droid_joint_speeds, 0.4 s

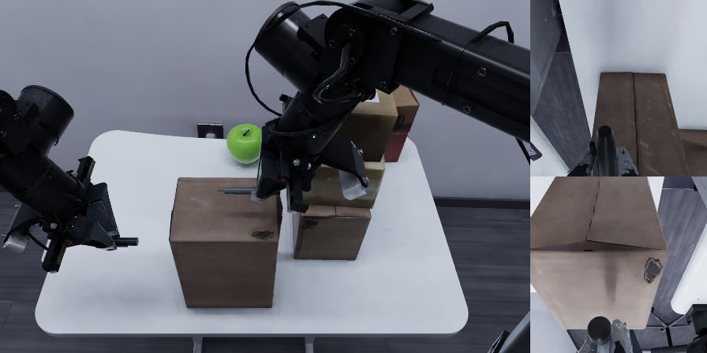R joints 46 94 92 -70 -14 138, 225 -17 271, 0 39 -92, -100 1 1, 9. L joints -12 75 53 -62 22 -102, 208 193 177, -1 -40 -92, 100 -1 -1, 12. Camera -120 -4 698, 65 -3 -76, -2 -100 2

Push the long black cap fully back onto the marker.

[-0.01, -0.01, -0.02, 0.03, -0.03, -0.02, 1.00, -0.26, 0.10, 0.57, -0.36, -0.01, -0.27, 1.00]
